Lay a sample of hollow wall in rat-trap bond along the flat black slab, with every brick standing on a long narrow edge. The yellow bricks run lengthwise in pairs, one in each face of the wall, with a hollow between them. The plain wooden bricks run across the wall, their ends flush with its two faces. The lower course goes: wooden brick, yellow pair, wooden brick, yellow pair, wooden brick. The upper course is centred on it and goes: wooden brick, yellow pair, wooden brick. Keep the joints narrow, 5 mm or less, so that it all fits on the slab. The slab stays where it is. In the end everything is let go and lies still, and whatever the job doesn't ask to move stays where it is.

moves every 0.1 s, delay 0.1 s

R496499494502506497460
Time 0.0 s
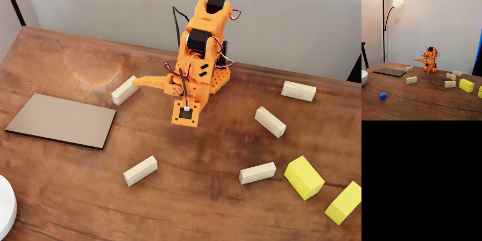C557 R498670357486590460599508485114

R491498487503513495460
R486497480507519491460
R482497475510524489460
R478497471513530487460
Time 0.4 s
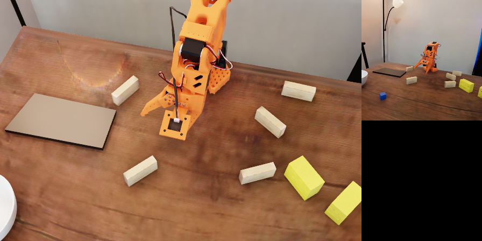C557 R495668352488594469596503471065

R475497469515533487469
R473497470515532488484
R474497473513530491495
R479497479509523494500
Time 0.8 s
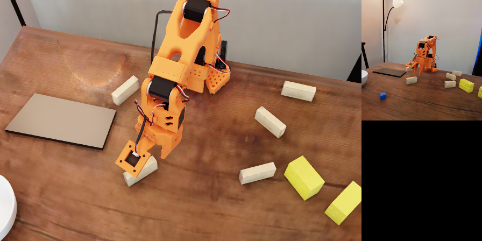C557 R486666339495600493575499434027

R483498485506517496500
R490499492503510499500
R496501498500504500500
R498501501
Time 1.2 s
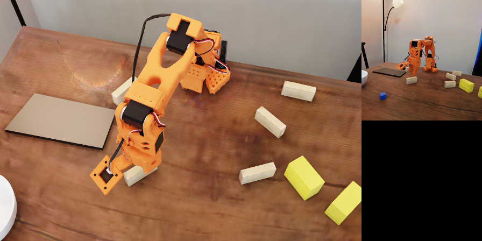C557 R482665334500600502562502421027

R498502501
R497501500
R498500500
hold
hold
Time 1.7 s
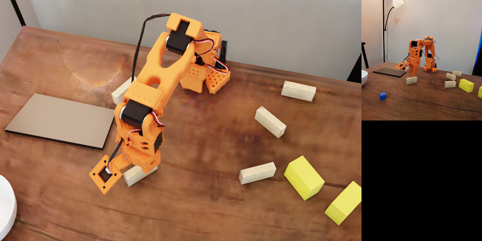C557 R482665334500600503561502421027

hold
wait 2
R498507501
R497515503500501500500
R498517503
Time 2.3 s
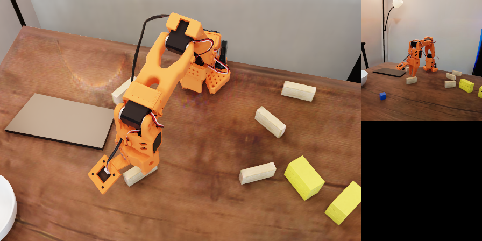C557 R481666334499600502559502420027

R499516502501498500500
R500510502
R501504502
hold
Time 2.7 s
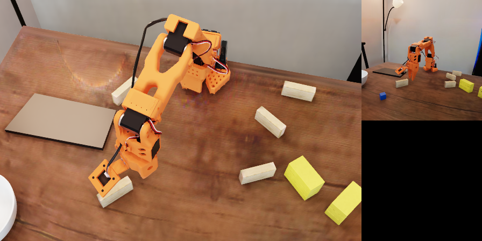C557 R480671335499600502558502419027

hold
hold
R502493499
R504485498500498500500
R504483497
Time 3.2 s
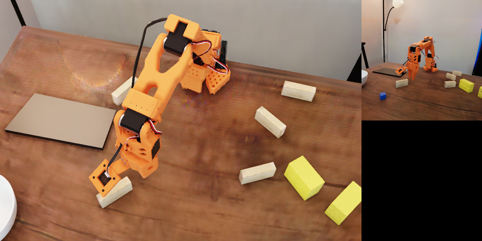C557 R481670335500600504559503419027

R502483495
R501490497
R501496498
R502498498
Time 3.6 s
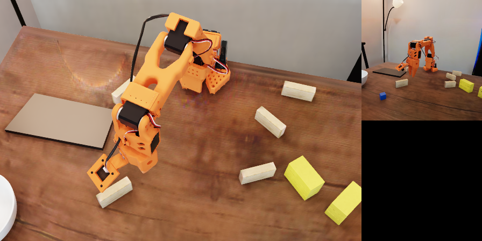C557 R481666335500600504559503419027

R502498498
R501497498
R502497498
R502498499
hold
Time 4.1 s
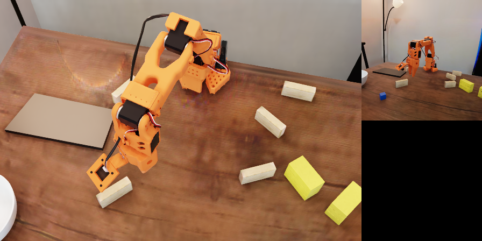C557 R481666335500600503559503419027

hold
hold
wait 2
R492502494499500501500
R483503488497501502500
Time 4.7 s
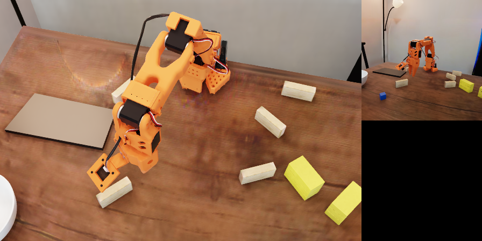C557 R480665334499600501559502419027

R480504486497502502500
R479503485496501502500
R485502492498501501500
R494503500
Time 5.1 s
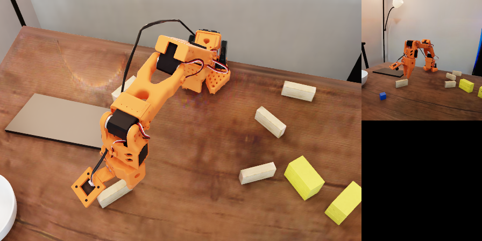C557 R475665326496600495560498420027

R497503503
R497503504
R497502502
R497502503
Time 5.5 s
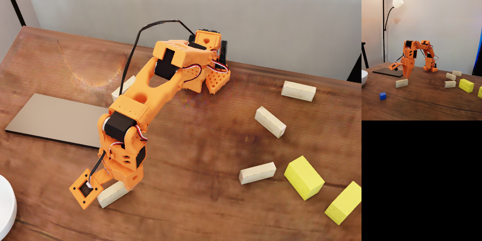C557 R475665326496600495560499420027

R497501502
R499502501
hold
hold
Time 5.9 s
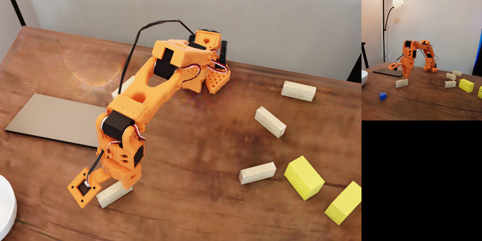C557 R474665327496600496559499420027

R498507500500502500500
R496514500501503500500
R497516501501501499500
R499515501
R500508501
